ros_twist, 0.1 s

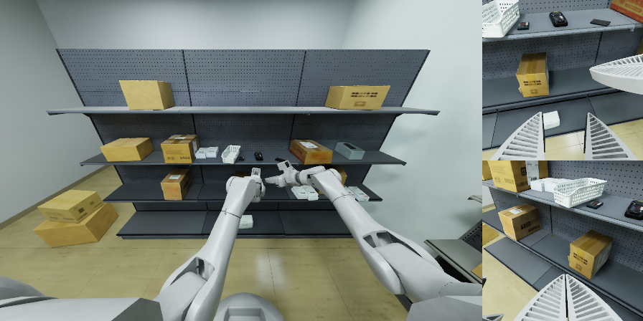R 608 -142 80, 67 50 -54, 60 -80 0, 0. L 532 -66 71, 76 -16 -63, -21 -98 0, 56. Base. Camera -105 26 592, 89 0 -46, 0 -100 0

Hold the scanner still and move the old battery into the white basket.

right_twist: {linear: {x: 0.010, y: 0.000, z: 0.013}, angular: {x: 0.02, y: -0.01, z: 0.03}}
right_gripper: {position: 0.000}
left_twist: {linear: {x: 0.008, y: -0.002, z: 0.001}, angular: {x: 0.05, y: 0.00, z: 0.01}}
left_gripper: {position: 0.057}
cmd_vel: {linear: {x: 0.000, y: 0.000}, angular: {z: 0.00}}
